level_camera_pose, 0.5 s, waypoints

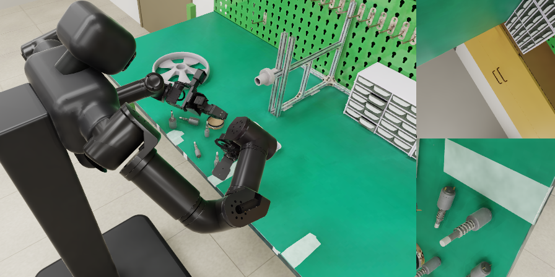R 88 941 885, -7 81 58, -86 -35 37, 21. L 59 872 993, 86 0 -51, -25 -87 -43, 31. Camera 1059, 0 71 71, 100 0 0
R522735471493581558414465537021 L515718498586500449475413457031

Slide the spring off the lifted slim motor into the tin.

R522722483485567573413456523000 L515718498586500449475414457031
